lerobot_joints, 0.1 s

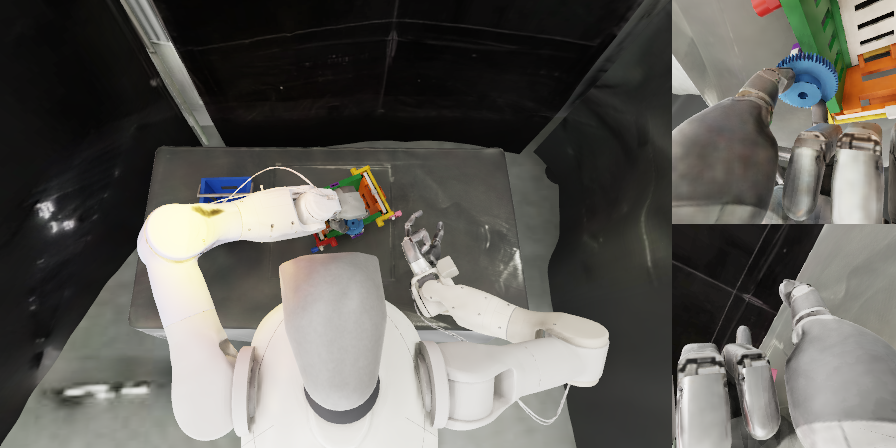R joints 37 -74 6 119 134 42 -23, 405 -271 160, 86 -50 11, -49 -86 -13, 50, tips -53 -65 200, -51 -126 201, -25 -77 96, -5 -80 91, 13 -87 82. L joints 107 -21 -34 95 -92 5 -2, 410 -50 147, 1 -1 -100, 64 -77 2, 31, tips -45 76 196, -45 117 196, -25 77 98, -4 79 93, 14 85 83. Camera 47 2 1210, 32 -1 -95, -3 -100 0
{"right_j1.pos": 37.1, "right_j2.pos": -73.9, "right_j3.pos": 5.9, "right_j4.pos": 119.2, "right_j5.pos": 133.9, "right_j6.pos": 42.0, "right_j7.pos": -23.3, "right_grip.pos": 52, "right_thumb_x.pos": -53.5, "right_thumb_y.pos": -64.9, "right_thumb_z.pos": 200.3, "right_index_x.pos": -50.9, "right_index_y.pos": -126.4, "right_index_z.pos": 201.0, "right_middle_x.pos": -25.5, "right_middle_y.pos": -77.5, "right_middle_z.pos": 96.4, "right_ring_x.pos": -5.3, "right_ring_y.pos": -80.4, "right_ring_z.pos": 90.8, "right_little_x.pos": 12.9, "right_little_y.pos": -86.5, "right_little_z.pos": 81.5, "left_j1.pos": 107.1, "left_j2.pos": -21.0, "left_j3.pos": -33.6, "left_j4.pos": 95.2, "left_j5.pos": -91.5, "left_j6.pos": 5.0, "left_j7.pos": -2.0, "left_grip.pos": 33, "left_thumb_x.pos": -45.4, "left_thumb_y.pos": 75.9, "left_thumb_z.pos": 195.8, "left_index_x.pos": -45.4, "left_index_y.pos": 116.9, "left_index_z.pos": 196.5, "left_middle_x.pos": -25.3, "left_middle_y.pos": 77.1, "left_middle_z.pos": 98.0, "left_ring_x.pos": -4.1, "left_ring_y.pos": 79.2, "left_ring_z.pos": 93.2, "left_little_x.pos": 14.4, "left_little_y.pos": 84.7, "left_little_z.pos": 82.5}

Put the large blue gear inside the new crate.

{"right_j1.pos": 37.1, "right_j2.pos": -73.9, "right_j3.pos": 5.9, "right_j4.pos": 119.2, "right_j5.pos": 133.9, "right_j6.pos": 42.0, "right_j7.pos": -23.3, "right_grip.pos": 51, "right_thumb_x.pos": -53.9, "right_thumb_y.pos": -64.1, "right_thumb_z.pos": 200.4, "right_index_x.pos": -51.0, "right_index_y.pos": -126.6, "right_index_z.pos": 201.1, "right_middle_x.pos": -25.5, "right_middle_y.pos": -77.5, "right_middle_z.pos": 96.4, "right_ring_x.pos": -5.3, "right_ring_y.pos": -80.4, "right_ring_z.pos": 90.8, "right_little_x.pos": 12.9, "right_little_y.pos": -86.6, "right_little_z.pos": 81.5, "left_j1.pos": 103.8, "left_j2.pos": -17.9, "left_j3.pos": -31.1, "left_j4.pos": 87.4, "left_j5.pos": -84.5, "left_j6.pos": 7.8, "left_j7.pos": -10.1, "left_grip.pos": 0, "left_thumb_x.pos": -45.5, "left_thumb_y.pos": 75.8, "left_thumb_z.pos": 195.9, "left_index_x.pos": -45.4, "left_index_y.pos": 116.9, "left_index_z.pos": 196.5, "left_middle_x.pos": -25.3, "left_middle_y.pos": 77.1, "left_middle_z.pos": 98.0, "left_ring_x.pos": -4.1, "left_ring_y.pos": 79.2, "left_ring_z.pos": 93.2, "left_little_x.pos": 14.4, "left_little_y.pos": 84.7, "left_little_z.pos": 82.5}
